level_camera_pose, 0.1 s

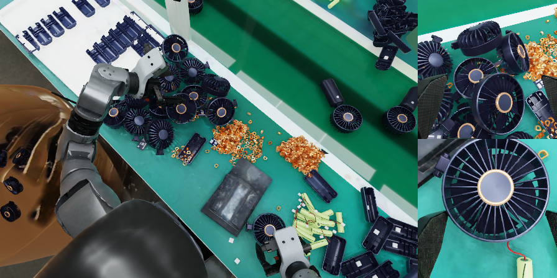R 162 673 -37, -17 84 52, 95 1 31, 82. L -81 543 327, 74 60 29, 40 -6 -91, 82. Camera 708, 0 95 33, 100 0 0
R541668241483584552595501531082 L480636332574560529540494409082

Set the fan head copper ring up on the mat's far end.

R540669242482583552595501530082
